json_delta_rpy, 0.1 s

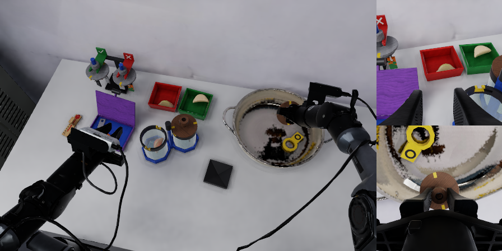R 497 -234 90, 52 15 -84, -5 99 15, 27. L 291 234 197, 91 -20 -35, -22 -98 -1, 23. Camera 22 -10 796, 47 10 -88, 20 -98 0

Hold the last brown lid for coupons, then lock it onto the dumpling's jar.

{"right": {"position": {"x": -3.9, "y": -1.7, "z": 16.3}, "rotation": {"roll": -3.4, "pitch": -1.5, "yaw": 4.0}, "grip": 0.20}, "left": {"grip": 0.24}}
